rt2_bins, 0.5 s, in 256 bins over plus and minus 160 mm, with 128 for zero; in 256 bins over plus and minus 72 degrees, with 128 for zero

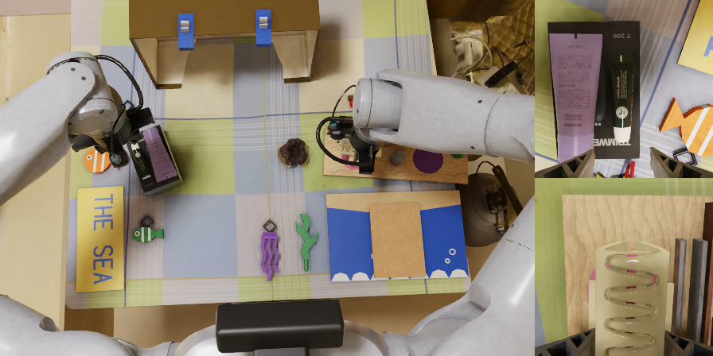R 373 -188 72, 0 -1 -100, 99 -11 0, 26. L 383 261 160, 0 0 -100, -33 94 -1, 26. Camera 91 11 1116, 22 -1 -98, -5 -100 0

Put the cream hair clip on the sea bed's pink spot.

0 128 127 114 128 128 128 254 128 128 128 128 128 128 176
